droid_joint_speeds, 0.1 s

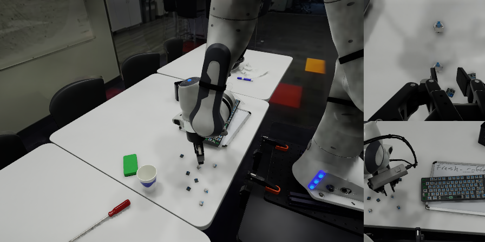R joints 12 31 -5 -146 6 169 -34, 386 41 62, -14 -3 -99, -57 82 6, 34. Camera 154 567 689, 41 -68 -60, -87 -50 -2

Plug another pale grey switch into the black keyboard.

[0.07, 0.15, -0.02, 0.07, 0.03, 0.07, 0.11, 0.61]
